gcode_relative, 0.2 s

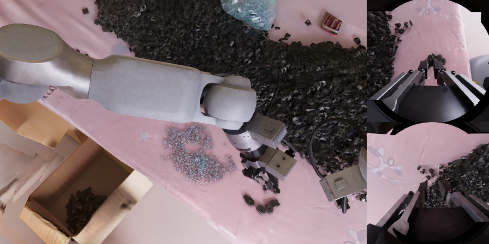R 610 -317 80, 25 -3 -97, 57 81 12, 29. L 513 -185 60, -3 -53 -85, -100 5 0, 15. Camera 189 -161 953, 35 24 -91, 57 -82 0

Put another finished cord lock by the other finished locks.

T1 G91 G1 X0.0 Y0.0 Z0.0 A0.0 B0.0 C0.0 S29.7
T2 G91 G1 X0.0 Y0.0 Z0.0 A0.0 B0.0 C0.0 S0.0
